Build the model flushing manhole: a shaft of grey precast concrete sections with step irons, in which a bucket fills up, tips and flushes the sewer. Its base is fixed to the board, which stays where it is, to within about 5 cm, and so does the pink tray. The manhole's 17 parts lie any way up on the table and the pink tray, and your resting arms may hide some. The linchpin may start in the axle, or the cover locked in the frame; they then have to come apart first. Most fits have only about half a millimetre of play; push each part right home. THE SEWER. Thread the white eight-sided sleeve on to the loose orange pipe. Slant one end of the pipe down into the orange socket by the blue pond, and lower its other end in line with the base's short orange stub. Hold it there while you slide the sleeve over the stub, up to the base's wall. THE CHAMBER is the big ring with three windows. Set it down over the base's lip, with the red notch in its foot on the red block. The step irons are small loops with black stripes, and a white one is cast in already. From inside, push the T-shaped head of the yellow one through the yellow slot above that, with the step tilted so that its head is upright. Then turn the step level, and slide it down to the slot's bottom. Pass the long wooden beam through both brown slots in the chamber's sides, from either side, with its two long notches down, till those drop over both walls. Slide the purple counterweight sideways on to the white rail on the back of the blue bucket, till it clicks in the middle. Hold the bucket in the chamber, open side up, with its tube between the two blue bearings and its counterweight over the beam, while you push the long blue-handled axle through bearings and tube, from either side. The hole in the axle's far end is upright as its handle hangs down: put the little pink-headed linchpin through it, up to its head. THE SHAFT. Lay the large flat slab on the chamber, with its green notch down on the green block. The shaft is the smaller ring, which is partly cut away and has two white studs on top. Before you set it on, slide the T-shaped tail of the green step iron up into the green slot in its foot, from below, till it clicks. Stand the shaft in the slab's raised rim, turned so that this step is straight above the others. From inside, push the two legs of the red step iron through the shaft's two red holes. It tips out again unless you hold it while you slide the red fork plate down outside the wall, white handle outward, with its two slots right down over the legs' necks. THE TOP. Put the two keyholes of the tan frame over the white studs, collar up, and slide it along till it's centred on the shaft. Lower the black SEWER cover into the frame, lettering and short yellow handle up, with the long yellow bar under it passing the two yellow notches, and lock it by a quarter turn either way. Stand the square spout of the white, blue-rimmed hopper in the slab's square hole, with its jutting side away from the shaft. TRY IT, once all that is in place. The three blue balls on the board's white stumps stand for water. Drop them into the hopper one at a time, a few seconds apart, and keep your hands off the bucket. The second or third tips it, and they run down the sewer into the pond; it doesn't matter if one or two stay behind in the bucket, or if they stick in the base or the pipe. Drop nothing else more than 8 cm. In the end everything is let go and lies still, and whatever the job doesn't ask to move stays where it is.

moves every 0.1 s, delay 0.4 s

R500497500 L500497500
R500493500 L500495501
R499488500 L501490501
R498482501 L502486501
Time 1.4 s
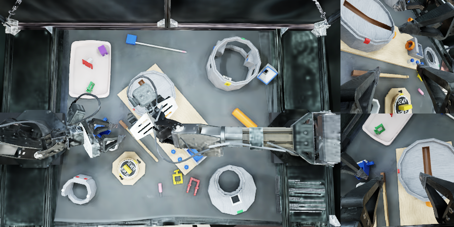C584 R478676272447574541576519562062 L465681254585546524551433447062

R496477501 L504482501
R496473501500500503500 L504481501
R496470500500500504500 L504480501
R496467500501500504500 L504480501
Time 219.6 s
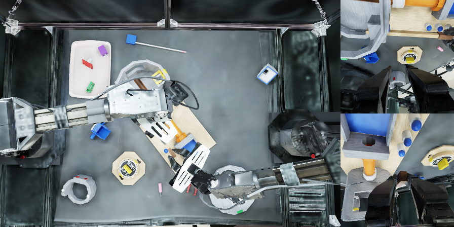C584 R505690236453583530441496419015 L483666256479596483571503429022

R488495520502502502490
R488496520502501501490
R488495520502502502490
R488496520502502502490
R488496520502502502490
R488496520502502502490
R500500500500500500490
hold
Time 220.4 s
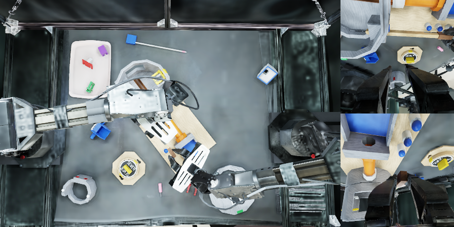C584 R505690236453583530441496419015 L483666256479596483571503429022

R498499503
R498499502
R501499500
R502500498
R504499497501499497490
R505497498502499494490
R502496499501499496490
R499496497
R498497496
R498497496
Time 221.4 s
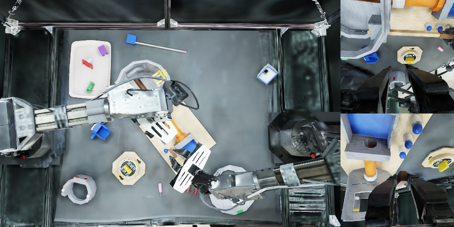C584 R506690237456584531442500419015 L483666256479596483571503429022

R498497496
R498497496
R498496497
R498498496
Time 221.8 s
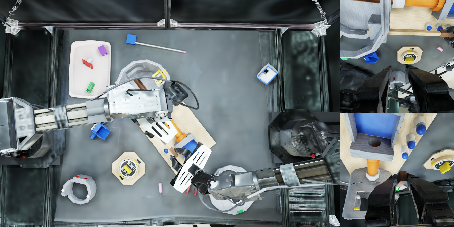C584 R507690237457585531441500419015 L483666256479596483571503429022

R498498497
R499499498
R499499498
R499499498
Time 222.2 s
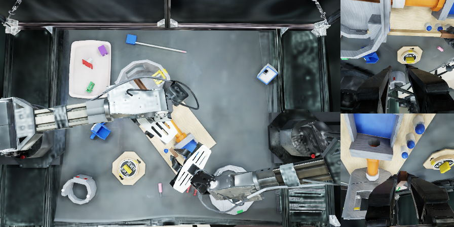C584 R507689237458585531441500419015 L483666256479596483571503429022

R499499498
R499499498
R499499498
R499499498
R499499498
R499499498
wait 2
R499500501500503500490
R499499503500506500490
R500500503500508500490
R500502505500509499490
R500504507501510499490
R502505508501511499490
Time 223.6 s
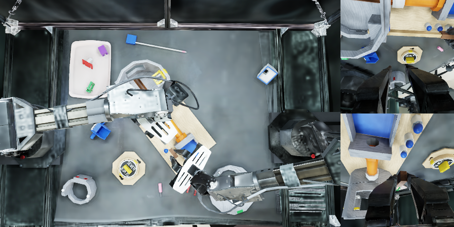C584 R506688236457585531440499420015 L483666256479596483571503429022

R503505508500512499490
R503505508500512499490
R503506508500512498490
R503505509500512498490
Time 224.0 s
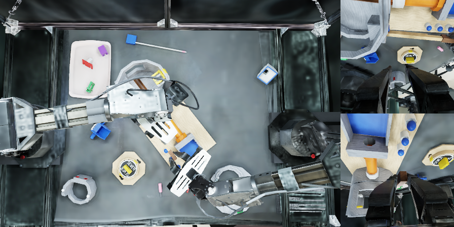C584 R506687235459584534434499425014 L483666256479596483571503429022

R503505509500513498490
R503506508499513499490
R503506508499510499490
R503506508500508499490
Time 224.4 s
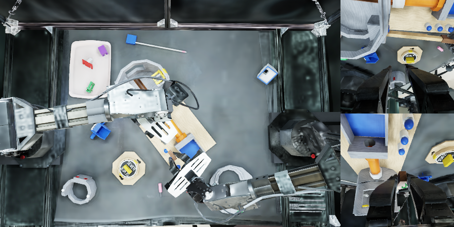C584 R506687235462584538428499430012 L483666256479596483571503429022

R504506509500506499490
R503506508499506499490
R503505509499506499490
R503506509499505499490
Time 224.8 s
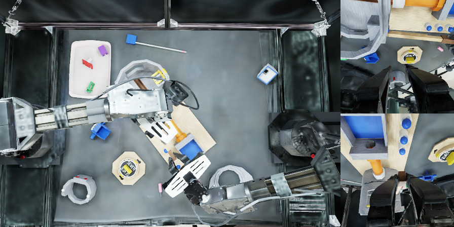C584 R506687235465584540424499435012 L483666256479596483571503429022

R503505508500505499490
R502504508500504499490
R502503508500503499490
R501502507
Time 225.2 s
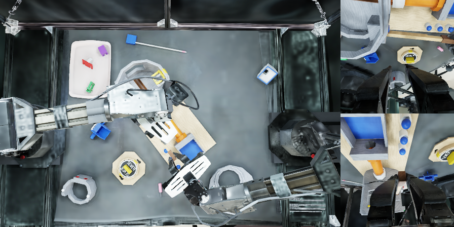C584 R506687235465584540423499436012 L483666256479596483571503429022

R500501507
R501501506
R500501505
R500501504
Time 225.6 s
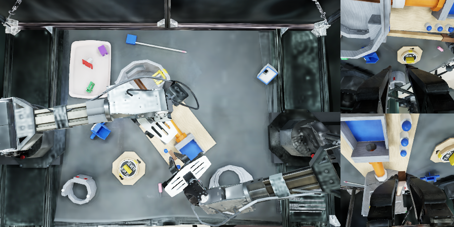C584 R506688235466585541422498438011 L483666256479596483571503429022

R500501504
R501501504
R501501504
R501501504
R500500503
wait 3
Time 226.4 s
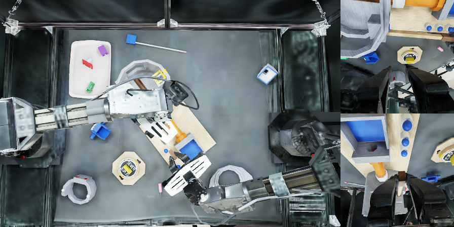C584 R506688236467585541421498439011 L483666256479596483571503429022

hold
R499500501
R497499503
R496499503
R497499503
R496499503
R496498502500501501490
